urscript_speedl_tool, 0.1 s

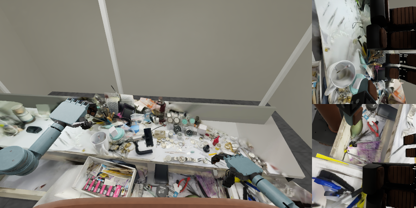R 325 669 267, -18 94 -30, -19 -33 -92, 105, tips -75 -55 119, -105 -172 114, -83 -189 108, -14 -81 61, 5 -92 52. L -328 456 452, -3 97 26, -10 -26 96, 35, tips -73 78 104, -75 121 111, -53 135 111, -12 83 62, 8 92 53. Base. Camera 704, 0 63 78, 100 1 0

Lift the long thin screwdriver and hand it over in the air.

speedl(in_tool([-0.025, -0.016, -0.016, 0.20, 0.27, 0.16]), a=5) # right
rq_move(71) # right
set_thumb([0.000, 0.000, 0.000]) # right
set_index([0.000, 0.000, 0.000]) # right
set_middle([0.000, 0.000, 0.000]) # right
set_ring([0.000, 0.000, 0.000]) # right
set_little([0.000, 0.000, 0.000]) # right
speedl(in_tool([0.000, 0.000, 0.000, 0.00, 0.00, 0.00]), a=5) # left
rq_move(192) # left
set_thumb([0.000, 0.000, 0.000]) # left
set_index([0.000, 0.000, 0.000]) # left
set_middle([0.000, 0.000, 0.000]) # left
set_ring([0.000, 0.000, 0.000]) # left
set_little([0.000, 0.000, 0.000]) # left
set_base([0.000, 0.000, 0.00])
